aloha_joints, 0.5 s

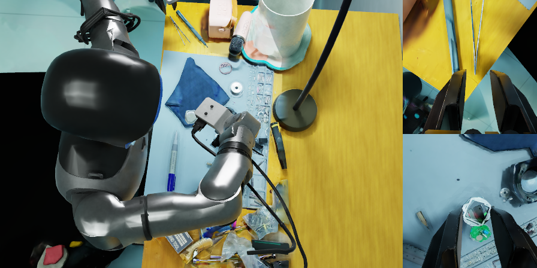R joints -108 -6 108 19 42 10 50, 198 84 39, -23 14 -96, 56 83 -2, 25. L joints 44 77 24 49 -30 -42 -73, 45 417 50, 20 -29 -94, -82 -57 0, 22. Camera 165 -155 915, -2 27 -96, 100 6 0
[0.770, 1.341, 0.413, 0.848, -0.523, -0.726, -1.279, 0.27, -1.882, -0.113, 1.887, 0.330, 0.740, 0.173, 0.874, 0.31]

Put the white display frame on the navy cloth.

[0.770, 1.341, 0.413, 0.848, -0.523, -0.726, -1.279, 0.28, -1.886, -0.122, 1.874, 0.323, 0.747, 0.172, 0.866, 0.16]
